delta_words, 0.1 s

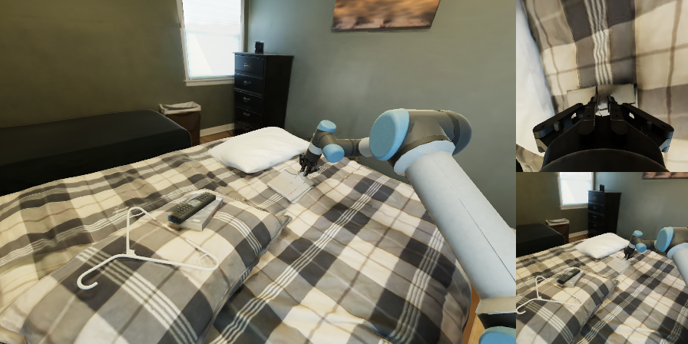R 274 565 979, -16 96 24, 56 29 -78, 18. Camera 685, 2 51 86, 100 -5 0

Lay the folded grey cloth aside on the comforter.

R right 106 down 2 away 50 tipaway 3 cw 10 tipleft 2 close 17
